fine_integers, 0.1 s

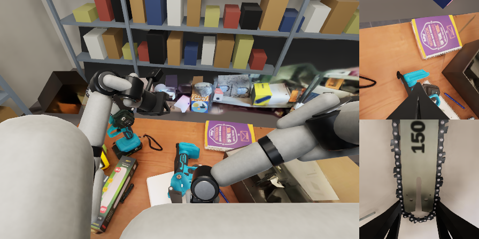R 210 8 22, 0 0 -100, -98 20 0, 39. L 509 100 258, 38 -56 -73, -43 -81 40, 0. Base. Camera 62 62 672, 70 0 -72, 0 -100 0
20959,772,2228,19797,-24357,23,3945,50875,10042,25826,24813,-4309,6870,0,0,0,0

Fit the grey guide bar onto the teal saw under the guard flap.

20813,810,2454,19797,-24356,22,0,50870,10041,25799,24815,-4315,6878,0,-19,4,-3
